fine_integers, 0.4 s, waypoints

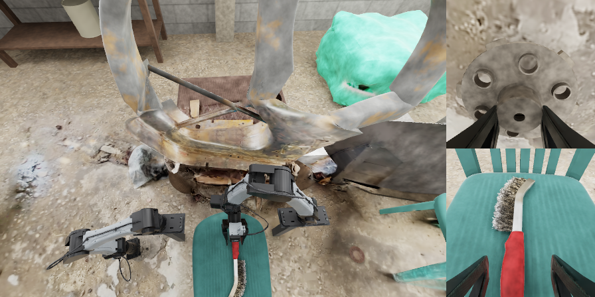R -80 -6 461, -83 3 -55, 0 100 6, 62. L -59 550 87, 0 -2 -100, 97 24 0, 42. Camera -160 48 1379, 52 -3 -86, -5 -100 0
-7961,-629,46118,341,-21577,-629,6225,-5875,54988,8662,19325,24579,-190,4224

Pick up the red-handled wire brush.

-9024,-1263,40675,-579,-21408,-151,6114,-5856,55004,8636,19327,24577,-190,0
